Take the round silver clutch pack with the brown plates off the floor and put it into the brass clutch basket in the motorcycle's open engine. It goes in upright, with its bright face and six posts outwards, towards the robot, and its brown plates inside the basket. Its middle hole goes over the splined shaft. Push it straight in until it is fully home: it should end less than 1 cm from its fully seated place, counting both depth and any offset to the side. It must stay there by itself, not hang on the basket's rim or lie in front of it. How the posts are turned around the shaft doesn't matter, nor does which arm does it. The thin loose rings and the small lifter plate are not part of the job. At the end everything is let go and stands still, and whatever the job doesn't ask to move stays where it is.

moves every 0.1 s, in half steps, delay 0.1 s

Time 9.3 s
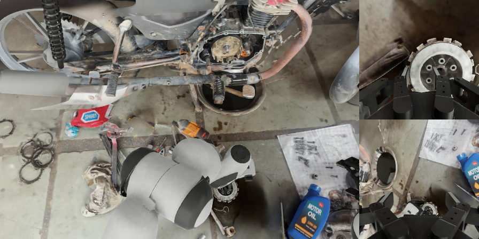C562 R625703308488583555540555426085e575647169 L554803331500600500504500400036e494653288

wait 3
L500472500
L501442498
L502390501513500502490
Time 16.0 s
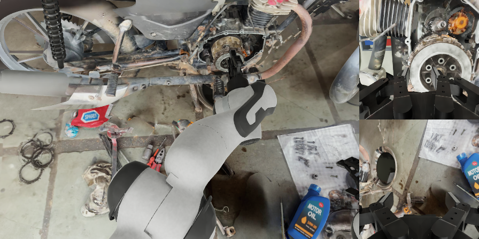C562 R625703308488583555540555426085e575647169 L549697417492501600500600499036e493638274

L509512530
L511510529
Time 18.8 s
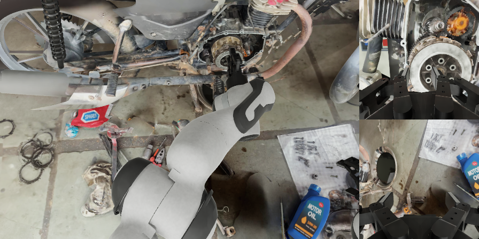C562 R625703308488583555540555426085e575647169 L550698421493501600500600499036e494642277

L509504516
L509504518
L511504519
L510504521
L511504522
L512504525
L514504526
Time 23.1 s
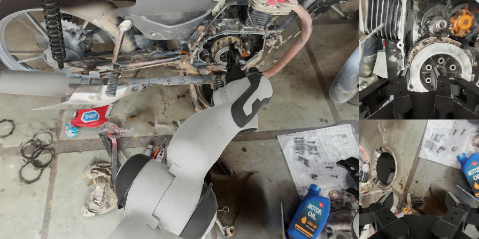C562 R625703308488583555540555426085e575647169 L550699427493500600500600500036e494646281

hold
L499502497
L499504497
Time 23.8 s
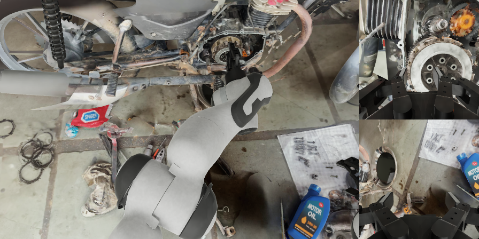C562 R625703308488583555540555426085e575647169 L549698427493500600500600500055e494646281

L503512495498500499517
L506514492497500501505
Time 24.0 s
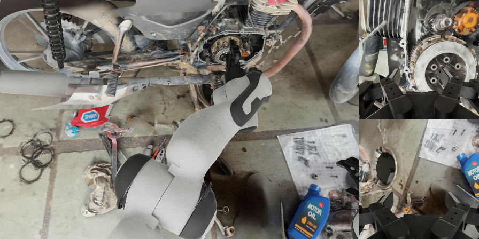C562 R625703308488583555540555426085e575647169 L549698428492499600500600501072e494646281

L506514492
L504512493
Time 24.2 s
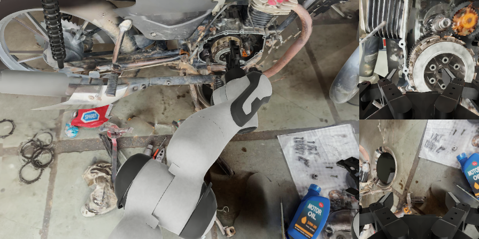C562 R625703308488583555540555426085e575647169 L549699427493500600500600500072e494646281

L502508494
L499502494
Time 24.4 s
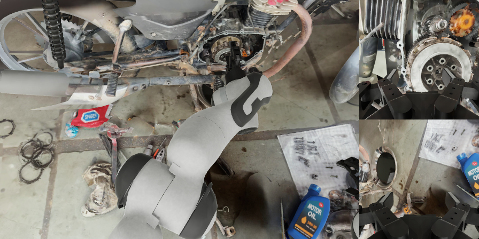C562 R625703308488583555540555426085e575647169 L550700427493500600500600500072e494646281

L499500494
L498498496
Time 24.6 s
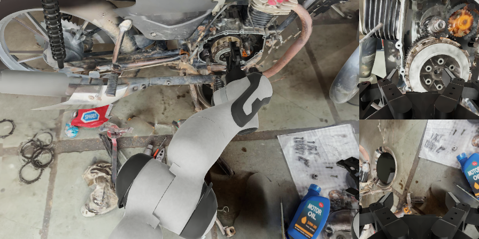C562 R625703308488583555540555426085e575647169 L550700427493501600500600499072e495646281

L498498496
L497498483
L495498468
L495498451
L496496435
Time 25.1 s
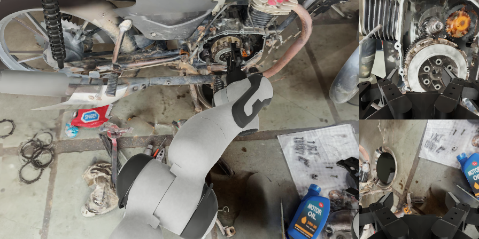C562 R625703308488583555540555426085e575647169 L550701425492500600499600499072e495645280

L494492431501502498483
L493490432501502496483
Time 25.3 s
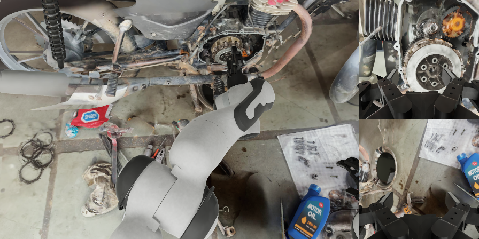C562 R625703308488583555540555426085e575647169 L551702421492500600498600499071e495644278

L489490444502502494460
L489492459502502494468
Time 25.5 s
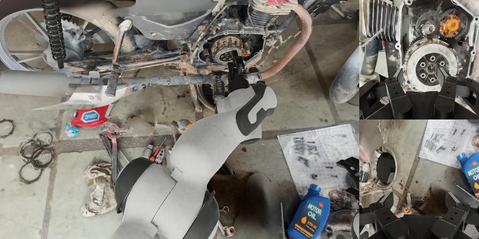C562 R625703308488583555540555426085e575647169 L551702418492501600497600499054e495642276

L489494478502502494460
L490496493502502494461
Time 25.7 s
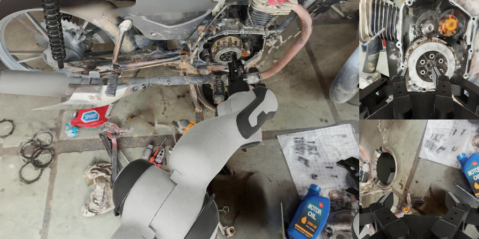C562 R625703308488583555540555426085e575647169 L551702416492501600497600499025e494641275

L493496507502502494475
L494494520502502494486
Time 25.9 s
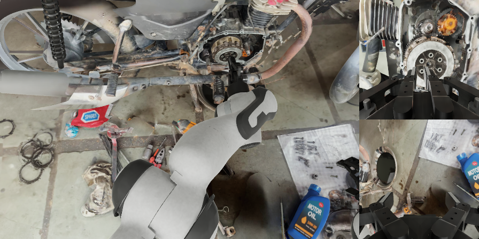C562 R625703308488583555540555426085e575647169 L551702416492501600497600499001e494640275

L494496530502502494500
L496496538502502494500
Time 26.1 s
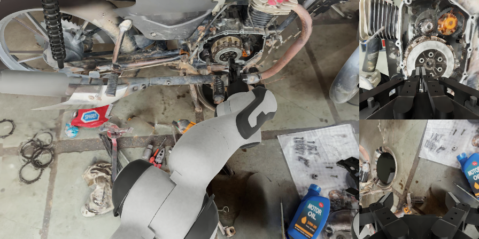C562 R625703308488583555540555426085e575647169 L550702416492501600497600499001e494640275

L500498543502502494500
L505502547502504494499
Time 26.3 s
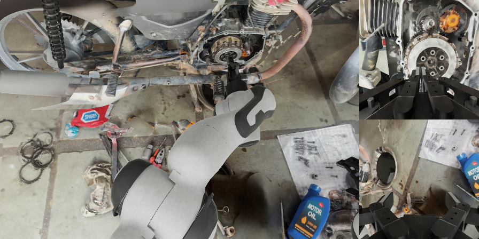C562 R625703308488583555540555426085e575647169 L549701418491500600498600500001e494641276

L507506546502504494499
L509508544501504496499
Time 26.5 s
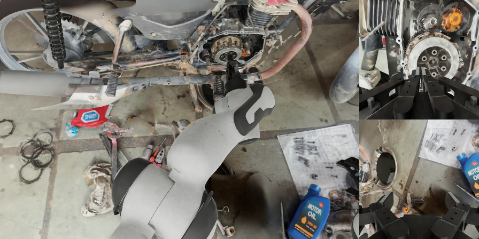C562 R625703308488583555540555426085e575647169 L548701420491500600498600500001e494642277

L511506541501506496499
L510504538501506496499
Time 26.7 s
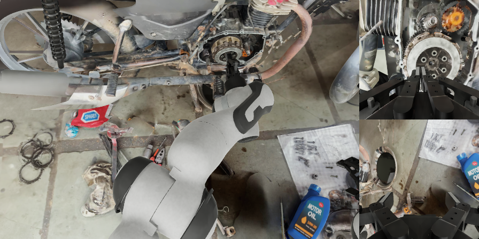C562 R625703308488583555540555426085e575647169 L548702422491500600498600500001e494643278

L508502534501506496499
L508500532499506497499
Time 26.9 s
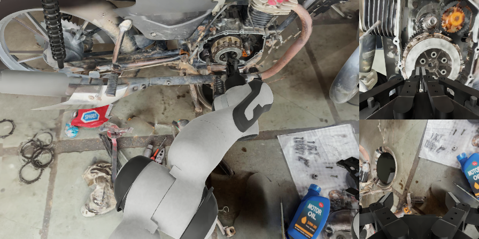C562 R625703308488583555540555426085e575647169 L548702423491500600499600500001e494644279

L509502530
L507502529
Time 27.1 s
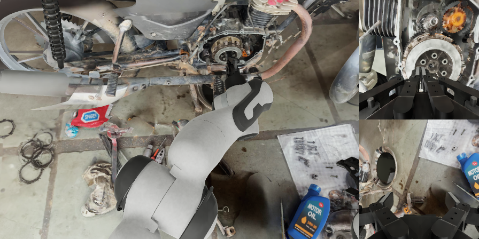C562 R625703308488583555540555426085e575647169 L549701423491500600499600500001e494644279

L506504531
L506506531
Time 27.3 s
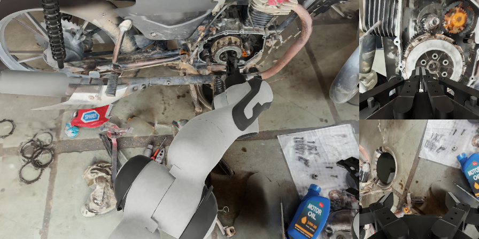C562 R625703308488583555540555426085e575647169 L549701424491500600499600500001e494644279

L507506529
L506508526
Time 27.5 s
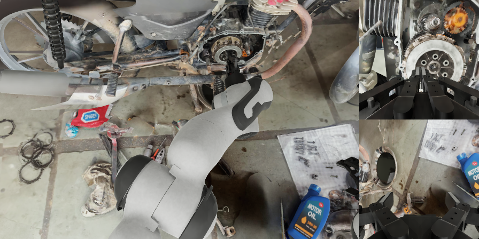C562 R625703308488583555540555426085e575647169 L549701424491500600500600500001e494645280

L505508525
L505508525
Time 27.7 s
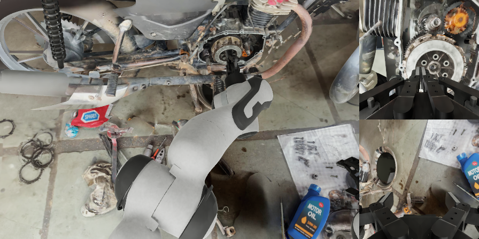C562 R625703308488583555540555426085e575647169 L549701424491500600500600500001e494645280

L504508522
L503506521
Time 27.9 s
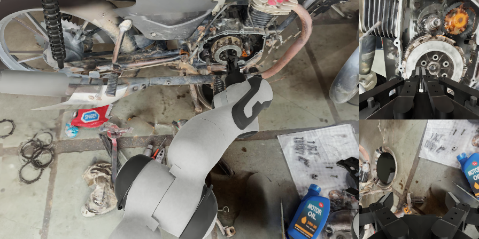C562 R625703308488583555540555426085e575647169 L549701425492501600500600499001e494645280

L503506517
L505502511
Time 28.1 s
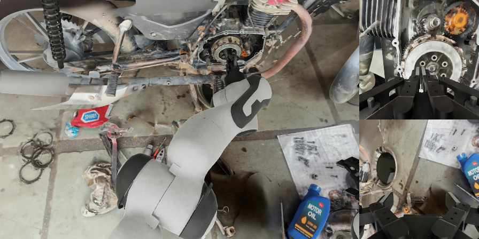C562 R625703308488583555540555426085e575647169 L549702427492501600500600499001e494646281

L506500506
L500500500500500500499
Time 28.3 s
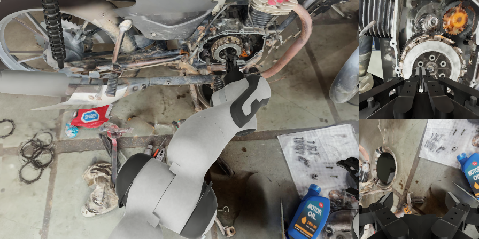C562 R625703308488583555540555426085e575647169 L549702427492501600500600499001e494647282

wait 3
L500500486
L503498471
L506494434500500500514
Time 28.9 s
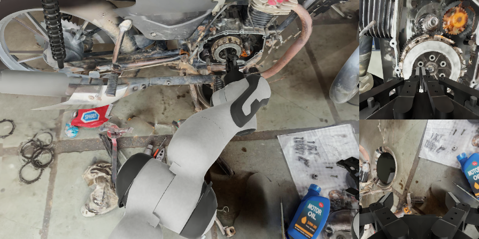C562 R625703308488583555540555426085e575647169 L549703427493501600500600499001e495647282

L508490399
L509476369503500499540
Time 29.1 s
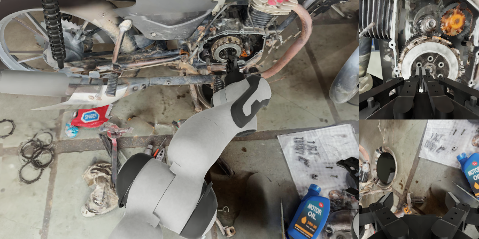C562 R625703308488583555540555426085e575647169 L551704423493502600499600498014e495645280

L505462346504500498535
L497454351502500497540
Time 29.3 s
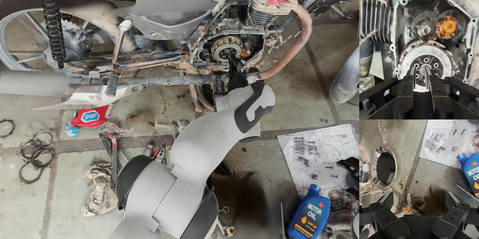C562 R625703308488583555540555426085e575647169 L554703415494501600498600499034e495641276

L488454361502498497540
L477460388502496494540
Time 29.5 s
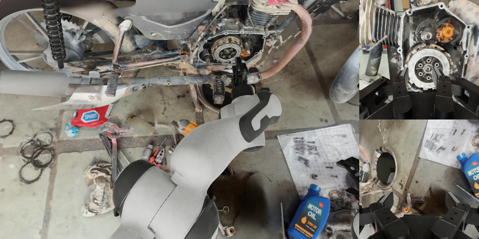C562 R625703308488583555540555426085e575647169 L556700409495500600497600499052e494638272

L471470410502494494533
L470480434499494494521
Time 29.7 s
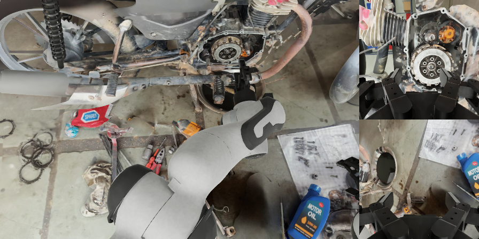C562 R625703308488583555540555426085e575647169 L556698405495500600497600500076e492635269

L472488449499494494509
L473490458501494496500
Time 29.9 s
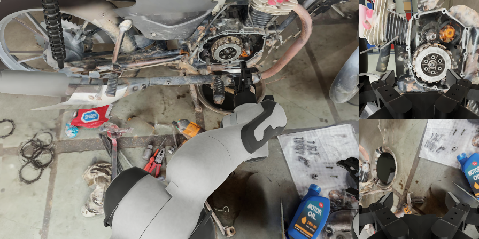C562 R625703308488583555540555426085e575647169 L555698403495500600498600499085e492634268

L475490462501494496500
L475490462502494494500
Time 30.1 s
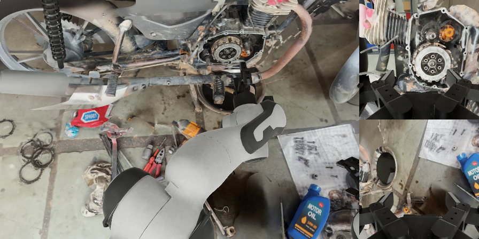C562 R625703308488583555540555426085e575647169 L555698403495500600498600500085e491634268

L477490463502494494500
L480492465501496496500
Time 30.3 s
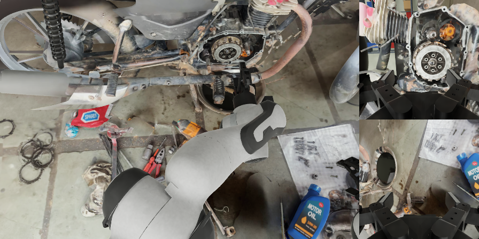C562 R625703308488583555540555426085e575647169 L554696401493499600499600501085e491633267

L484498470
L486506478
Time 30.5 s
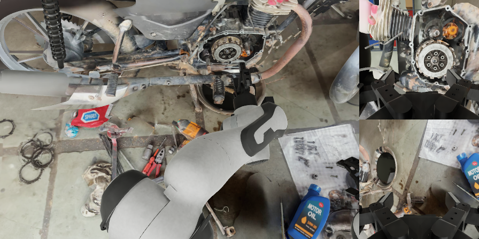C562 R625703308488583555540555426085e575647169 L554695400493499600500600501085e490632265

L488512489
L494512498
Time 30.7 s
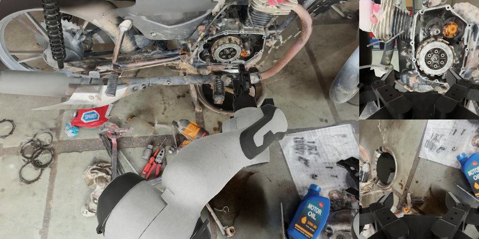C562 R625703308488583555540555426085e575647169 L552695398493500600500600500085e489631264

L499510504
L502504508
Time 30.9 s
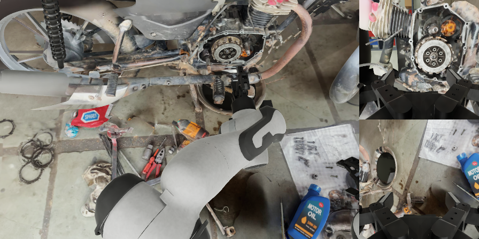C562 R625703308488583555540555426085e575647169 L552696397493500600500600500085e489630264

L503502509
L504500508
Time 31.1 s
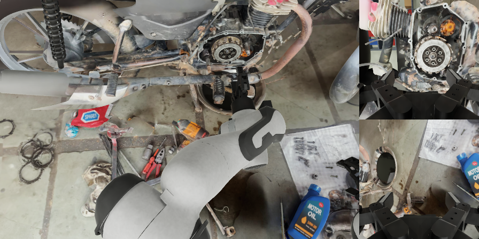C562 R625703308488583555540555426085e575647169 L552697397492500600500600500085e489630264

L504500508
L507500507
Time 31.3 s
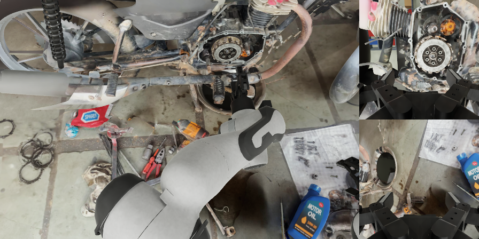C562 R625703308488583555540555426085e575647169 L552696397492500600500600500085e489630264

L507502507
L507500507
L507502507
L506502506
L506504506
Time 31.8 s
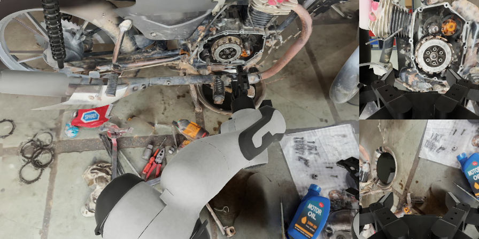C562 R625703308488583555540555426085e575647169 L552696398492500600500600500085e489631264

L504506505
L503504502
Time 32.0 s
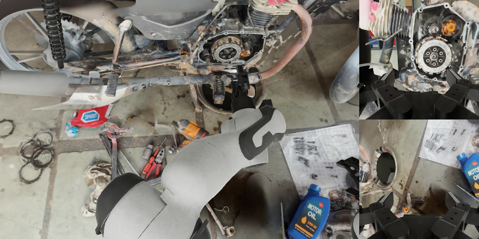C562 R625703308488583555540555426085e575647169 L552697398492500600500600500085e490631265

hold
hold
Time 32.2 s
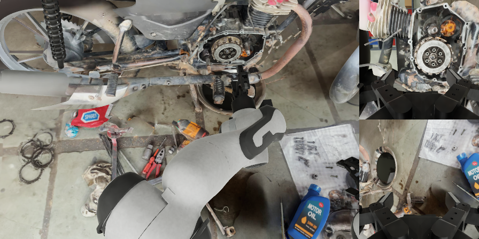C562 R625703308488583555540555426085e575647169 L552697398492500600500600500085e490631265

hold
hold
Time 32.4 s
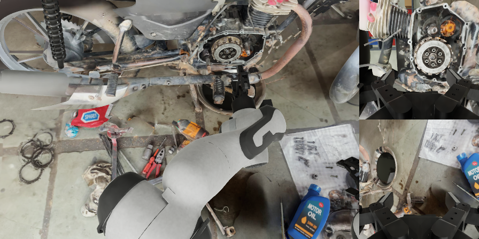C562 R625703308488583555540555426085e575647169 L552697398492500600500600500085e490631265

hold
hold
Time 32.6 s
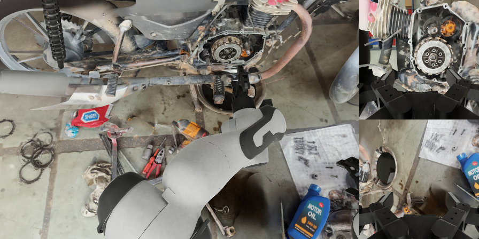C562 R625703308488583555540555426085e575647169 L552697398492500600500600500085e490631265

hold
hold
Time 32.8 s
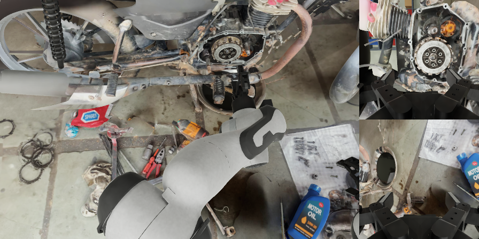C562 R625703308488583555540555426085e575647169 L552697398492500600500600500085e490631265

hold
hold
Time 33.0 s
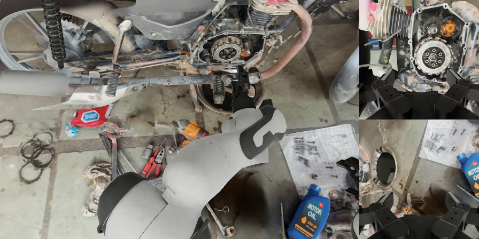C562 R625703308488583555540555426085e575647169 L552697398492500600500600500085e490631265

hold
hold
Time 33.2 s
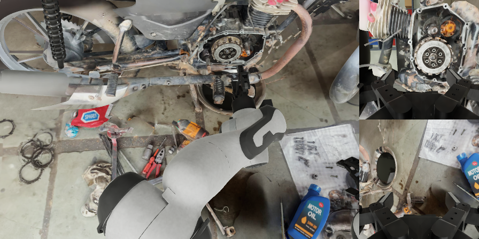C562 R625703308488583555540555426085e575647169 L552697398492500600500600500085e490631265

hold
hold
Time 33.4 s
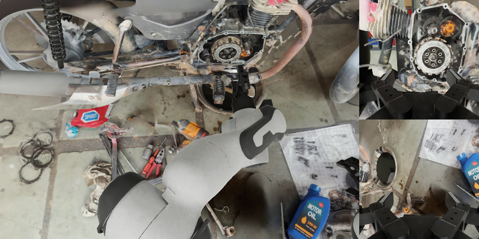C562 R625703308488583555540555426085e575647169 L552697398492500600500600500085e490631265

done
